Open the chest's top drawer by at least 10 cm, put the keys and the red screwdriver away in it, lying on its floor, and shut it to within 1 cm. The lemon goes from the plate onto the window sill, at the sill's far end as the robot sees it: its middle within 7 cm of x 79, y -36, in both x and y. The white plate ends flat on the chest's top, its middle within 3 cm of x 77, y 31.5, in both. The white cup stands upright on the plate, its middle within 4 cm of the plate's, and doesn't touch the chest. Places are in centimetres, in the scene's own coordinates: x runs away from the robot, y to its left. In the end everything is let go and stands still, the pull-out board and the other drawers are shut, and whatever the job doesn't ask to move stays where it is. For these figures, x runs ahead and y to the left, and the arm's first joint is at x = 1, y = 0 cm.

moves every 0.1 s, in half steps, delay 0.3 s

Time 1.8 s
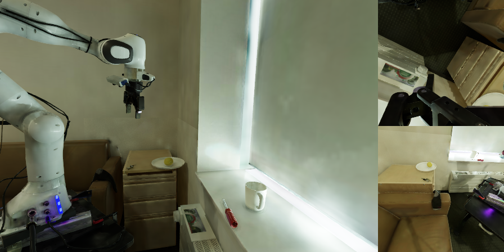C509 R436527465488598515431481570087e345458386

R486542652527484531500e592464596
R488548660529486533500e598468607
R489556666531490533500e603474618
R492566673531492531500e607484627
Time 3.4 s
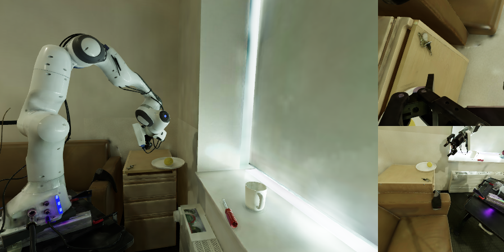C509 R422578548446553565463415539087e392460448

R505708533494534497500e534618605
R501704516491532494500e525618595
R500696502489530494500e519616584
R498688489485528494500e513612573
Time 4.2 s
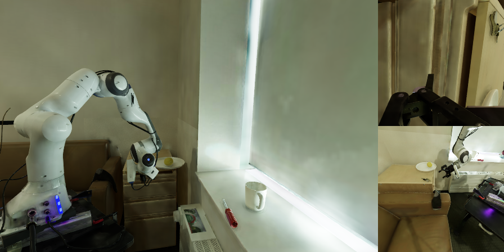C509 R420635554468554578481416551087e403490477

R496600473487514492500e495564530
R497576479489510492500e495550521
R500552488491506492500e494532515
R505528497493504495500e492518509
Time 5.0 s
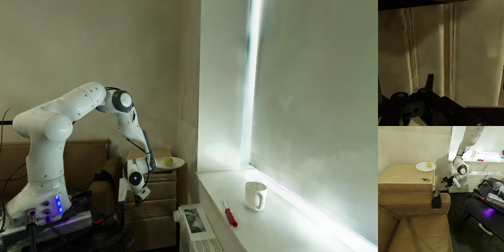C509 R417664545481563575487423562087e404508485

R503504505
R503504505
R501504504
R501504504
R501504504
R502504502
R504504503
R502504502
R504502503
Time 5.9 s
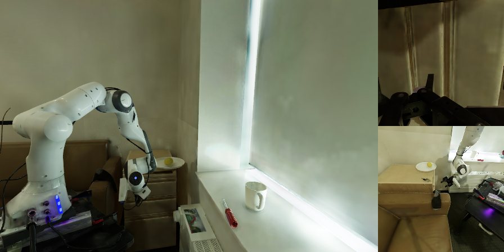C509 R417664545481563575486423562087e404508485

R504502503
R504502503
R498508528
R494512552
R486516573
R483520578
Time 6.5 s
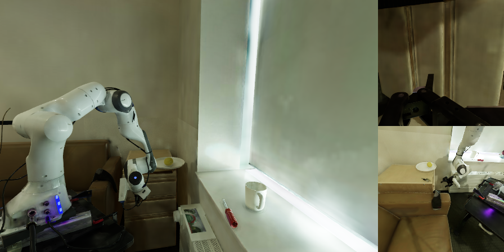C509 R417664546482564575486423562087e403508486

R488520563
R493520554
R497518542
R501514533
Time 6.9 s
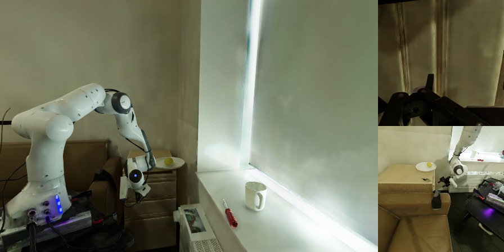C509 R416664553482564575484423562087e401510487

R501512529
R500508526
R500508524
R498506524
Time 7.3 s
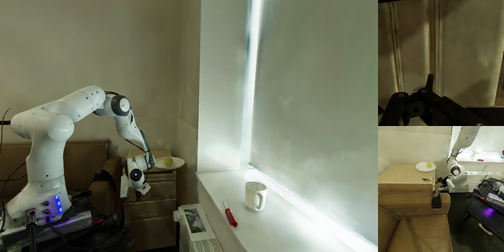C509 R414666561482564575484423562087e399514489

R498506524
R498506524
R499506520
R502506514
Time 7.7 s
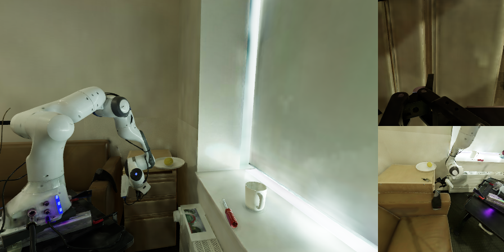C509 R414667564482564575484423562087e398515490

R502504511
R503502509
R503502507
R503500507
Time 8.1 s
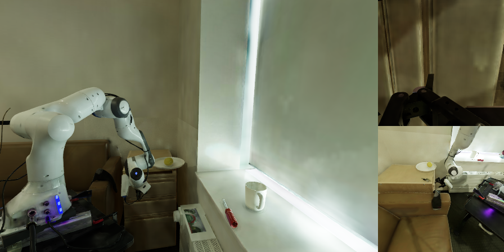C509 R413667566482564574484423562087e397516490

R501500504
R501500504
R501500504
R501500504
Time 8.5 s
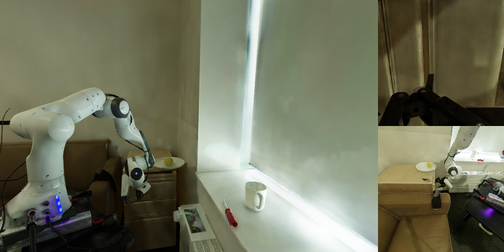C509 R413668566482564574484424563087e397516490

R501500504
R501500504
R501500504
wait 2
R500504502
R500510502
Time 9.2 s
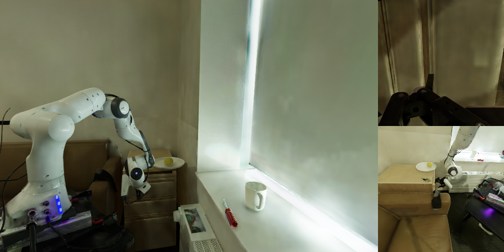C509 R413668566482565574485424563087e397517490

R500516500
R500520500
R500524500
R500524500
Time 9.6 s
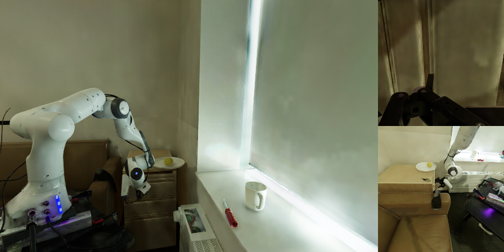C509 R413668567483565574486424563087e397517490

R502518486
R504514474
R508514463
R510514449
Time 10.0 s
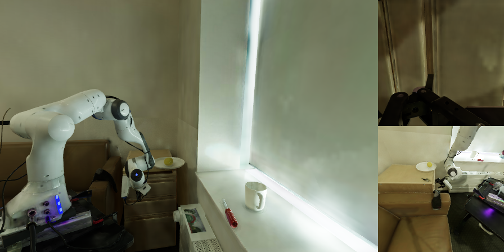C509 R414670567483565574486424563088e397519491

R512514435
R516514424
R522514398
R528514377
R531514357
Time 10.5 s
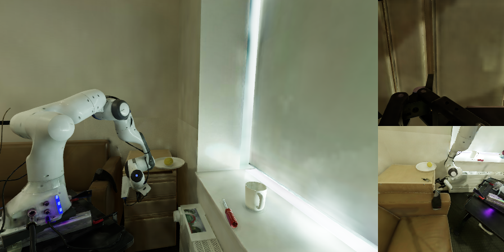C509 R414670566482564575486423562087e398519491

R535512346
R536512340494500497500
R536512340494500497500
R534512341494500497500
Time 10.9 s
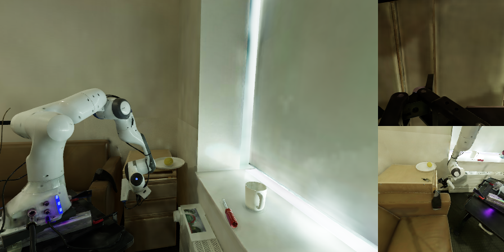C509 R415670559482562576487422561087e400518490

R533512343494500497500
R533512345492500499500
R533512347492500499500
R532512349492498499500
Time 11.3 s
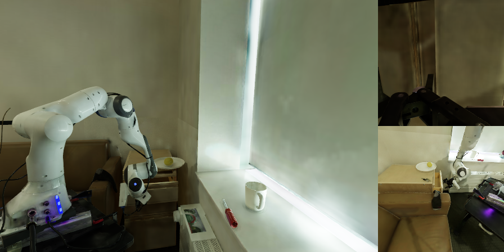C509 R419670543483562576487422561088e405514487

R532512351494500497500
R532512353
R532512353
R525512382
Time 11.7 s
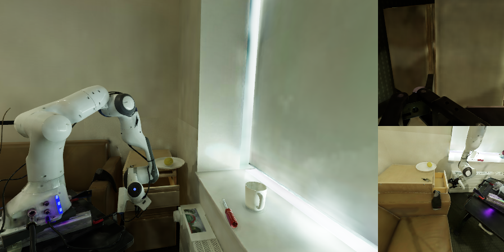C509 R422670528482563576487422561088e409513484

R518512414
R512494441
R508476461
R509450457
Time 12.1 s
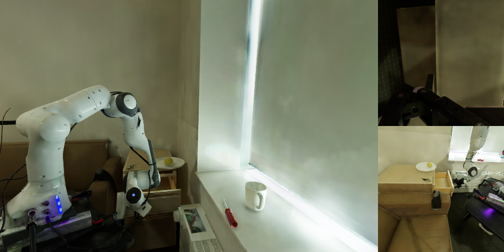C509 R426670514483563576486422561088e414513481

R511424443
R510386437
R502358436
R488332460
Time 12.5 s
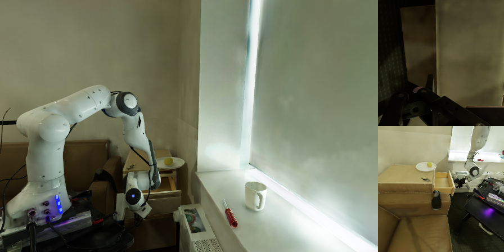C509 R427669510484564575486423562087e415511479

R479362476
R471356491
R466352497501496506500
R464340498501496506500
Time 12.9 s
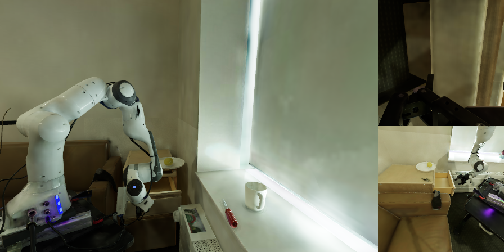C509 R432658504485565574485424564087e414500476

R466370495
R467406491
R464444484
R467470480
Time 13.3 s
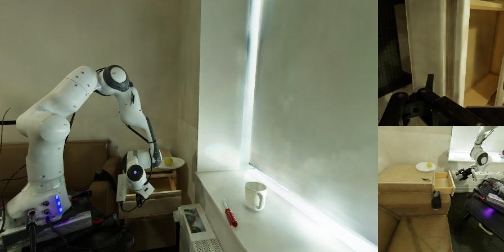C509 R432641505485565574486424563087e409484469

R469482479
R473484481
R474482484
R476482486
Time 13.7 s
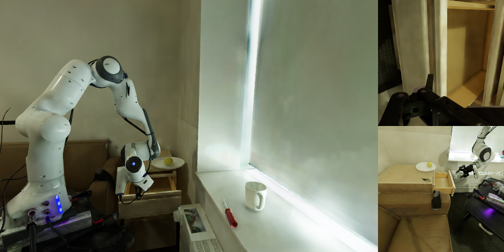C509 R431631506485564575486423563087e404476464

R476482486
R476482486
R476482486
R476482486
R480482489
R487484492
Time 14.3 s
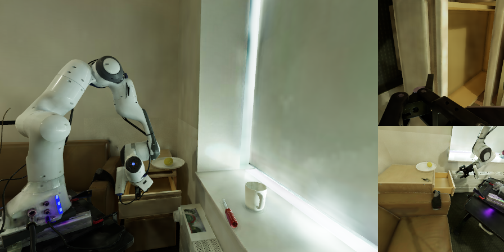C509 R431631506485564575486424563087e404476464

R494488497
R498494500
hold
hold
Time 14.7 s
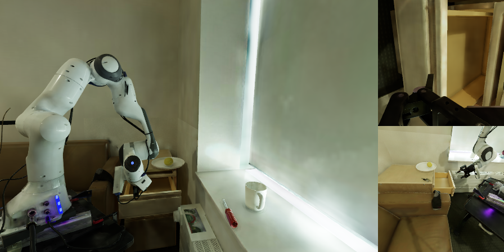C509 R428630504483564574486424563087e404474463

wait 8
R499502504e499502504
R494502511498494502500e497502506
R486502522497488506500e495504507
R476502533496482510500e494506511
R468502546494476511500e491508517
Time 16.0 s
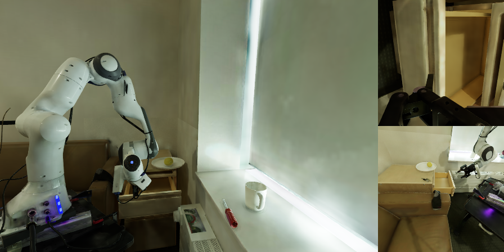C509 R428629504482564575486423563087e403473462

R461504554490470515500e489510520
R454508561485466516500e488514524
R449512563482460513500e485518530
R447514564478458513500e484520534
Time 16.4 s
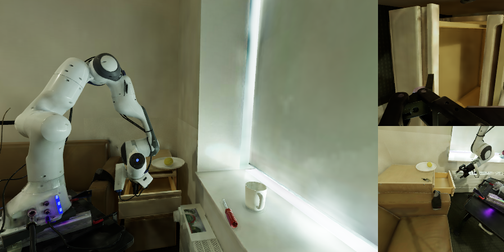C509 R424628508472564572484423562087e402473463

R447518564472454508500e482524538
R451520567469452505500e481526540
R454520570468452499500e479528541
R462520573466452495500e479530541
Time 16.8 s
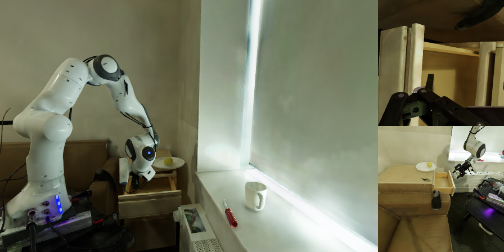C509 R415626517453566559477427564087e399474466

R468520576466454486500e477532543
R475518581467454480500e477534543
R480514588468458475500e475534543
R484510597473460469500e473534542
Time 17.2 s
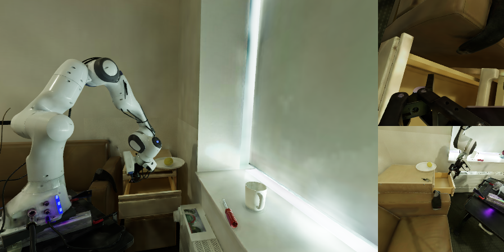C509 R407626526440573533460437567087e394475470

R489506604477464464500e473534540
R490502610482468461500e474534538
R491496616486472459500e474534536
R490492622493474458500e474534536
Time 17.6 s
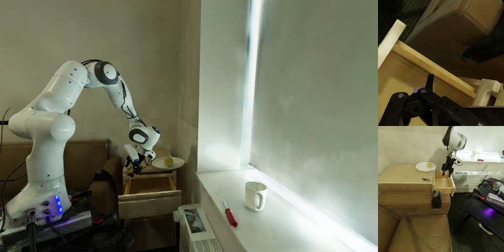C509 R403624538446584506437455564087e389477474

R490486624498478459500e476534535
R486484623502482460500e477534531
R485480619506484462500e479532529
R482480613507488467500e481532527
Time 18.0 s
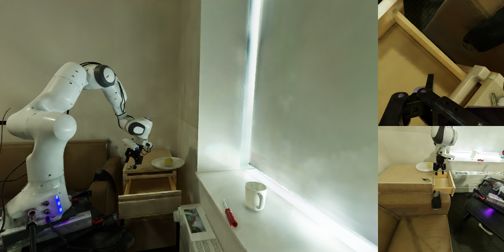C509 R401621552464593494421473556087e385479477

R481480604511490471500e484530526
R483484592510492475500e488528522
R486488577509494481500e493526521
R490496561508496485500e497524518
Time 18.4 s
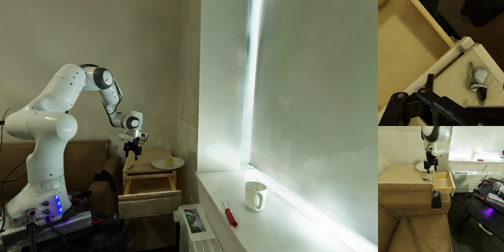C509 R398614570486599493412490547087e380481480

R495504542506498491500e499522516
R500514524e504520513
R502518512
R503522507
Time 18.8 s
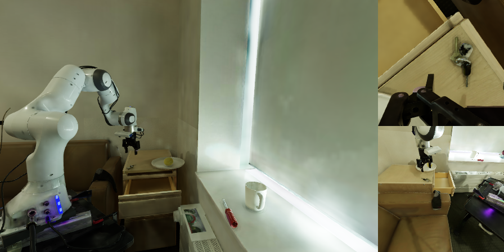C509 R395608583499600499410500543087e377483481

R501522504
R501520504
R501520504
R501518504
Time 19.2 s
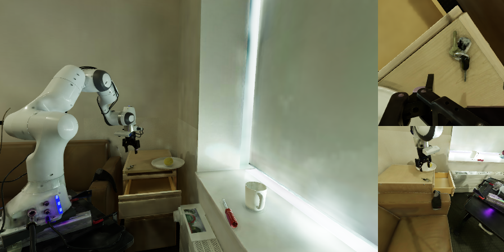C509 R395608585501600500410501543087e377483482

R501520504
R501520504
R502520502
R502520502
R502520502
R502520502
R502520502
R502518502
R501512504
R501506504
hold
R502496500
R500496500
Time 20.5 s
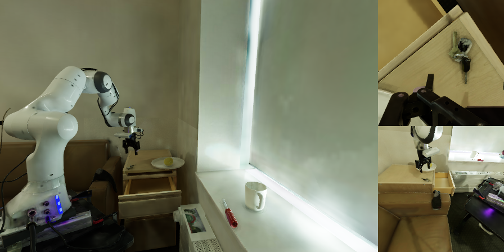C509 R395611585501600500410501543087e377485483

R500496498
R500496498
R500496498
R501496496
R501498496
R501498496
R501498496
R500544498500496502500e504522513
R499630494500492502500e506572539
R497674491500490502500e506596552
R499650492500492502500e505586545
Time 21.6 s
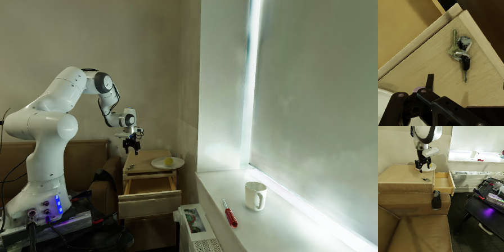C509 R395611586501600500410501543087e377487484

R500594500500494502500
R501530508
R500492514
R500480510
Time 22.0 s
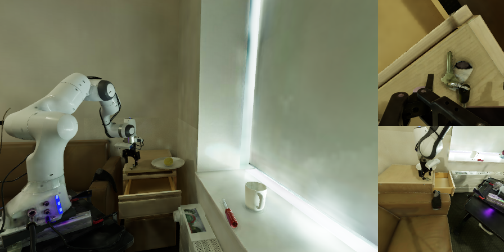C509 R395631583501600499409501541087e378495489

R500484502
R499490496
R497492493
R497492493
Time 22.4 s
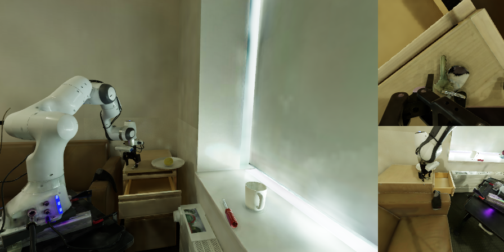C509 R395634585501600501409501541087e378499490

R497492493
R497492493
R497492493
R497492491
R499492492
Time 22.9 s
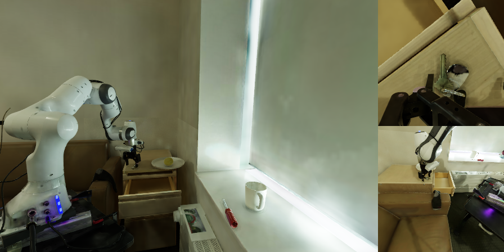C509 R395634585501600501408501540087e378499490

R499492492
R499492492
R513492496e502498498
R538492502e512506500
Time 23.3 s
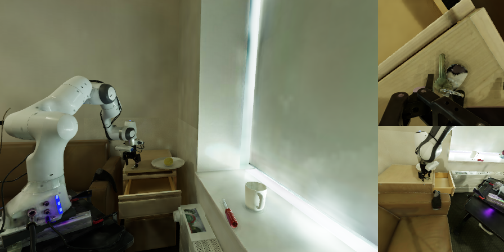C509 R395634585500600501408500539087e378499490

R549494508e518512501
R541496509e518512503
R525502506
R510508504
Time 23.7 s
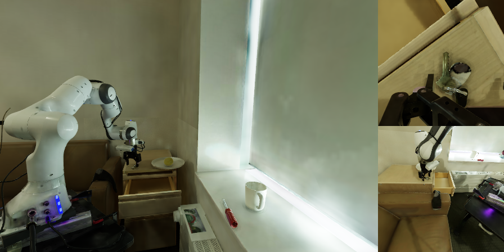C509 R397633585500600500408500539087e379499490

R499510504
R497512504
R497512504
R497512504
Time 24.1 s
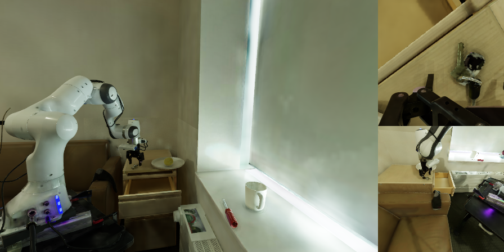C509 R401631586500600500408500539087e380499490

R497512504
R497512504
R499510504
R499508504
R499504504
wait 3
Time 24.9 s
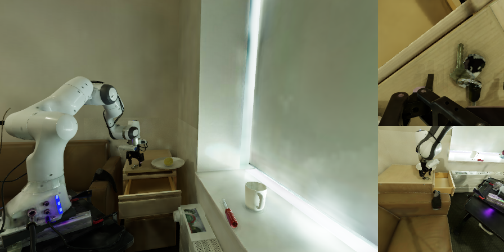C509 R401633586500600500408500539087e381500490

hold
hold
hold
R502500500500500500460
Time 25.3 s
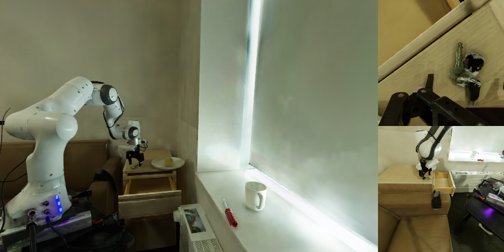C509 R401633586500600500408500539087e381500490

R502500500500500500460
R502500500500500500460
R500500500500500500460
R500500500500500500460
R500500500500500500460
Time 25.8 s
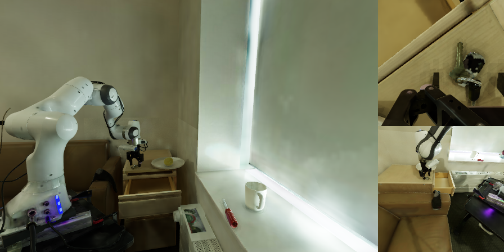C509 R401633586500600500408500539070e381500490

R500500500500500500460
R500502498500500500460
R498508489498500500468
R497508491498500500468
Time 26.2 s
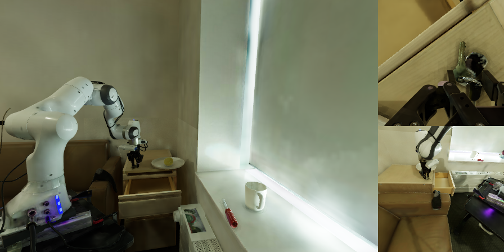C509 R401632587500600500408500539036e381500490

R497508491498500500468
R499508492
R499508492
R497508491
R497508491
R497492491
R497476491
R503448480498496500490
R511420471500492500490
R520422449500478500490
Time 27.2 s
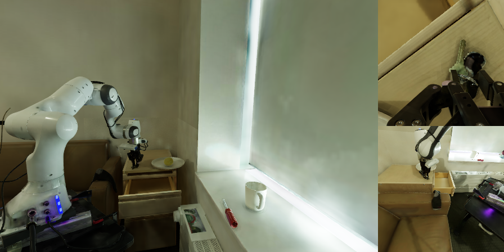C509 R401632587500600500408500539032e381499490

R528434426500464500490
R536456402498454500490
R540472391498450498490
R544480390501446496490
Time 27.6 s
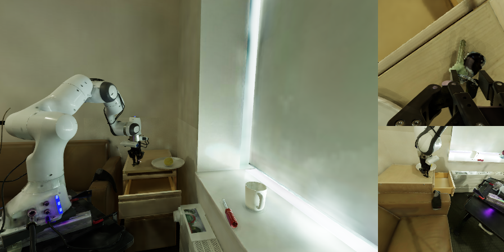C509 R403625586499600500406499534032e382496488

R542482389503444494490
R540480389505444495490
R540478391505444495490
R540476391505444497490
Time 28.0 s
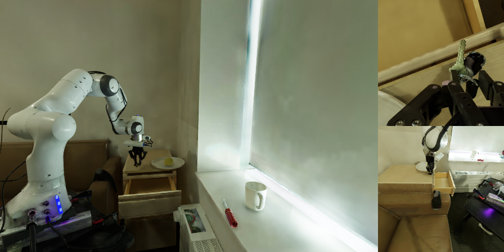C509 R410623574498600498401498511032e386488483

R540476393505444497490
R537482399507442495490
R534488404507442495490
R523516421507456495490
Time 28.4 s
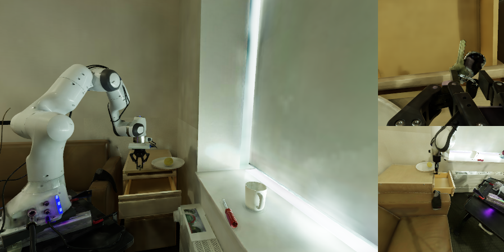C509 R417624561498600497401497485032e392482477

R514542437505468495490
R507550455505480495490
R500568474505486495490
R500582488505490495490
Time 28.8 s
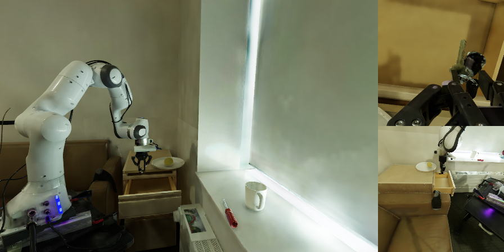C509 R423626549498600498408497462032e396478472

R503594496505494495490
R506574501505494495490
R509576508505496493490
R510578512505496493490
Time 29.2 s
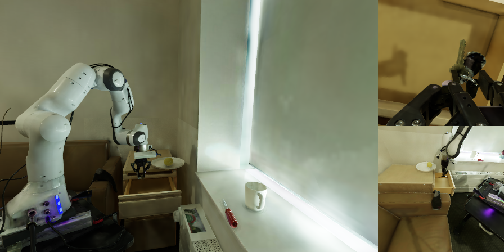C509 R423635544497600497410497457031e399482473

R510588514505496493490
R508570513505496493490
R508576513505496493490
R508580513505496493490
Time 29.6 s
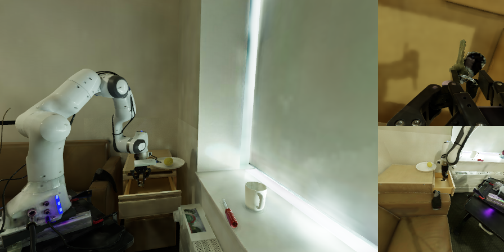C509 R423647543497600498410496457031e402490478

R510582514506496491490
R510572514506496491490
R508564513506496491490
R508554513505496493490
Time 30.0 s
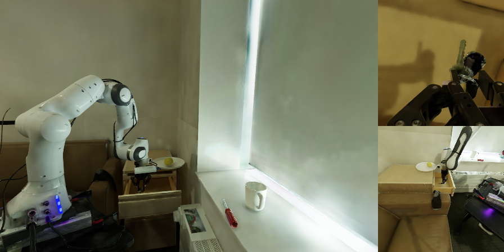C509 R422658543496600498410496457031e404499482

R508544513505496493490
R510536514505496493490
R508526511506496491490
R508520511506496491490
